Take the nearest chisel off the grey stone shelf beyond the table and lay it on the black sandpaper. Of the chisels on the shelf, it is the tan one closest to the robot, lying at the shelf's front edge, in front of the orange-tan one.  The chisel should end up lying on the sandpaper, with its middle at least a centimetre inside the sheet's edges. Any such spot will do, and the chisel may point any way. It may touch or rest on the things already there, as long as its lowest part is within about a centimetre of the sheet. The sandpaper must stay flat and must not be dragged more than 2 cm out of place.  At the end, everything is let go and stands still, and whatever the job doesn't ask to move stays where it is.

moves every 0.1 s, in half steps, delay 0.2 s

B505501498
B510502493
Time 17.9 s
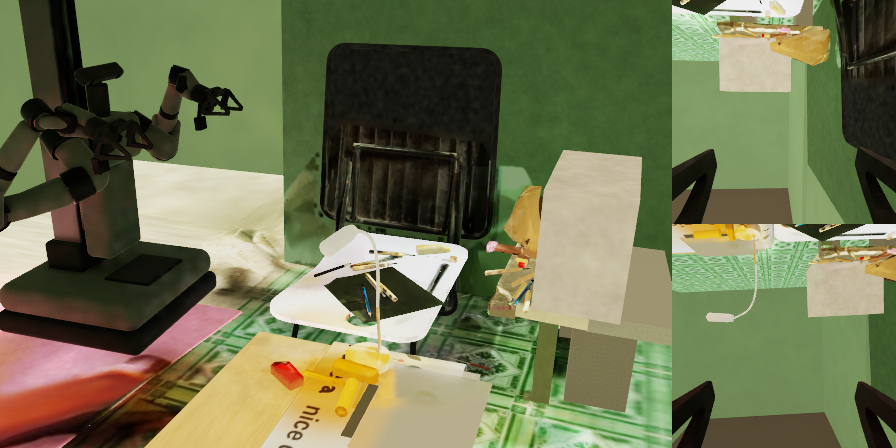C520 R382602652588538471533495594089e285640650 L423601775588536470531502595089e348639836

B514503490
B517504488
B518504488
B519504487
B519504487
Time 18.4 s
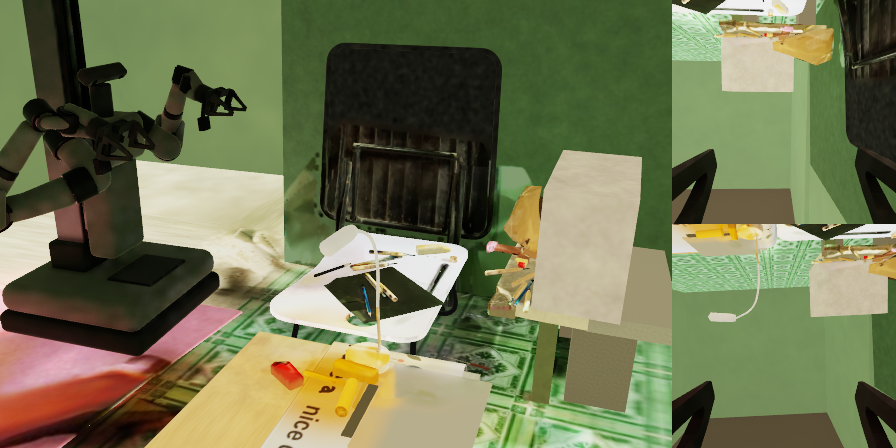C520 R384602650587538470535495594089e287640650 L427601773588536469533502594089e353639835

B519505487
B519505488
B519505488
B519505488
B519504487
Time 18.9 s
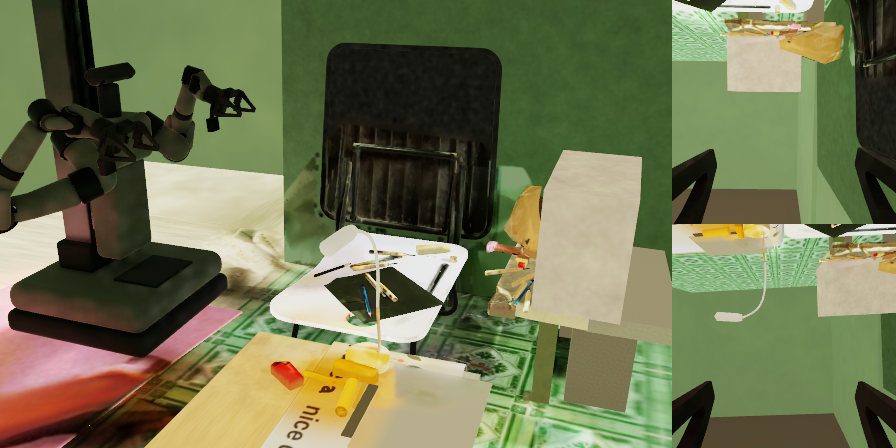C520 R387602647586538467538495592089e290640651 L434601768587536466536502593089e362639833

B518504487
B518504487
B518505488
B519505488
B519505488
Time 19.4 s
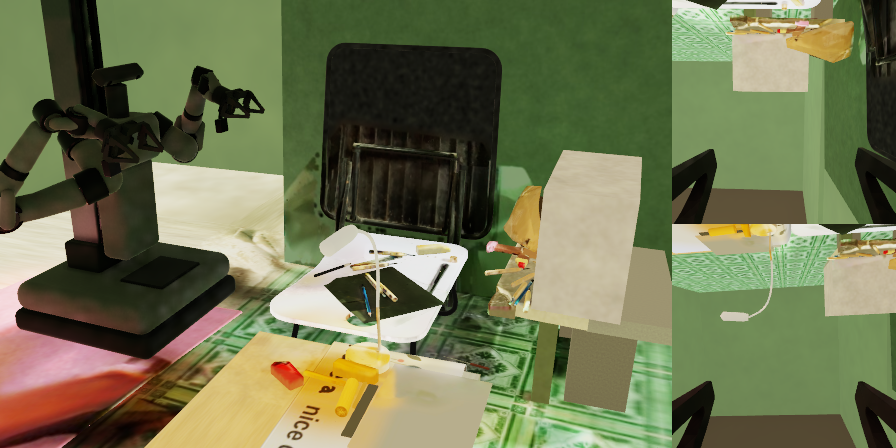C520 R390602644585538464541495591089e293640651 L441601764586536463539502592089e371639831

B519505487
B519504487
B519504487
B519504487
B518505488
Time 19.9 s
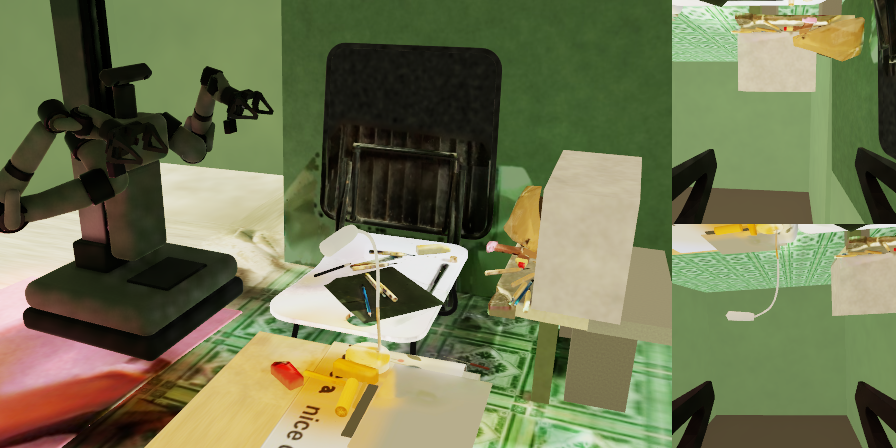C520 R393602641584538461544495590089e296640651 L448601759584536460542502591089e380639829

B518505488
B518505488
B519505487
B519505487
B519505487
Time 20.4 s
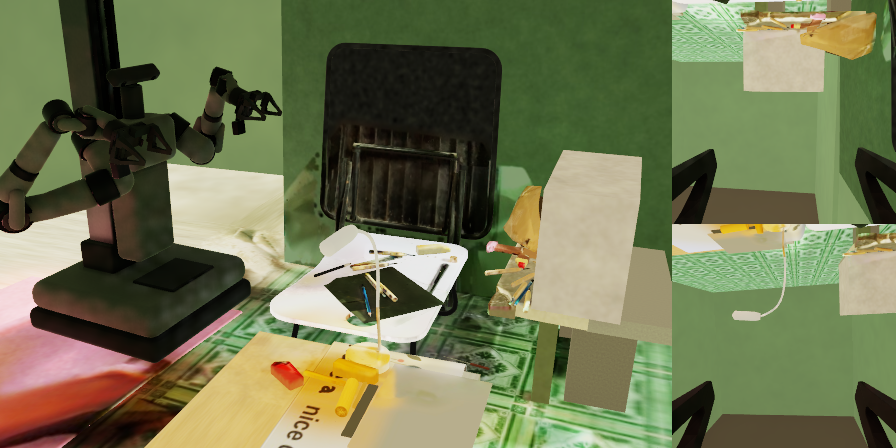C520 R395602638583538458547495588089e299640652 L454601754583536457545502589089e389639826

B519504488
B518504488
B518504487
B518504487
B519505487
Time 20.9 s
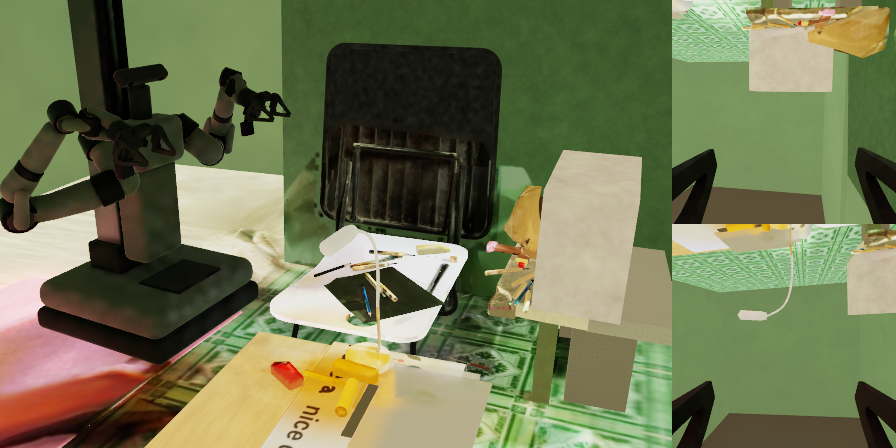C520 R398602635581538456550495587089e302640652 L461601749582536455548502588089e398639823

B519505488
B519505488
B519505487
B518504487
B518504487
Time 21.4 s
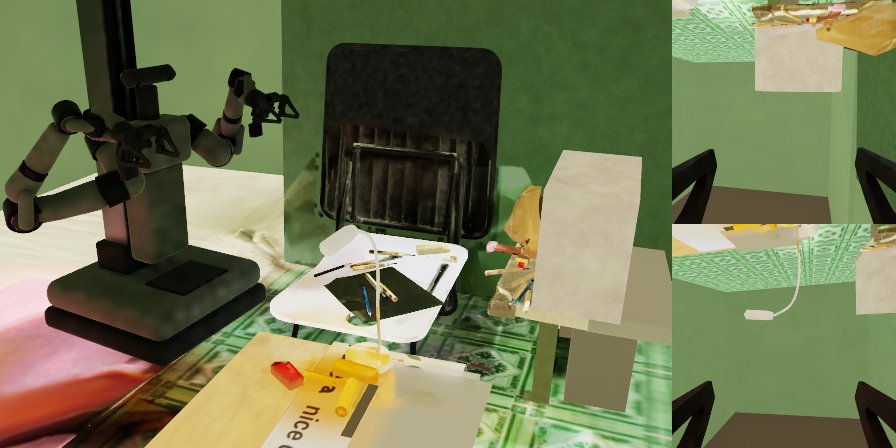C520 R400602632580538453553495585089e305640652 L467601743580536452551502586089e407639820

B518504488
B519504488
B519504487
B519504487
B519504487
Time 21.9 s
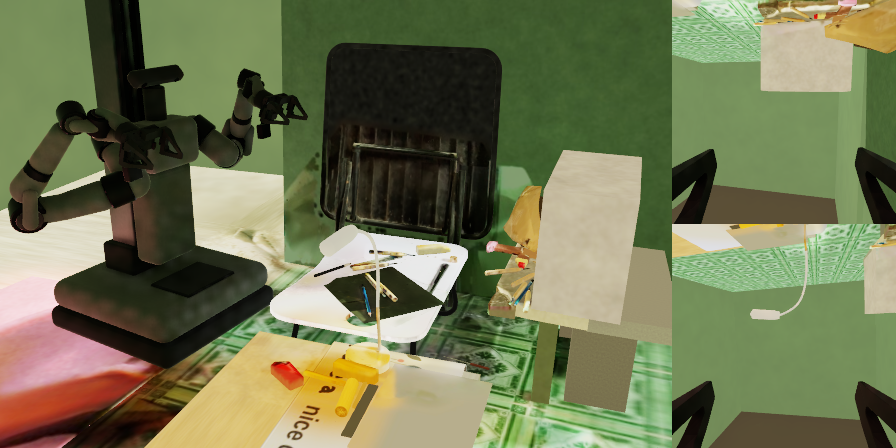C520 R403602629578538450555495583089e308640652 L473601738578536449554502584089e415639816

B519503488
B519503488
B519503488
B519503487
B519503487
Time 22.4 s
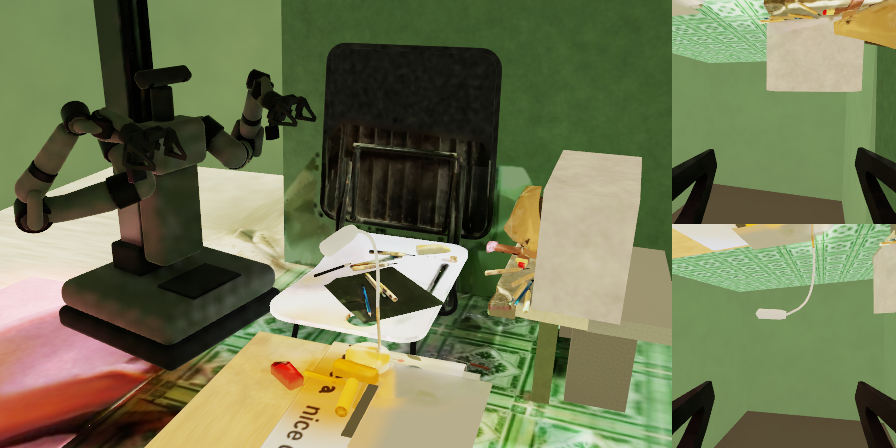C520 R405602626576538448558495581089e312640651 L479601732577536447556502583089e424639812

B519503487
B519503488
B519503488
B519503488
B519503487
